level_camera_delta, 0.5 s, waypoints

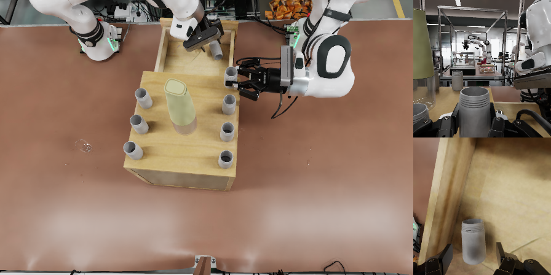R 2 771 651, 35 93 10, -90 36 -23, 64. L 56 654 430, -99 1 10, 10 0 99, 41. Camera 1046, -2 94 34, 100 2 0

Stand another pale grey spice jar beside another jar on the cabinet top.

R521535506499499498501 L501521504500500500460
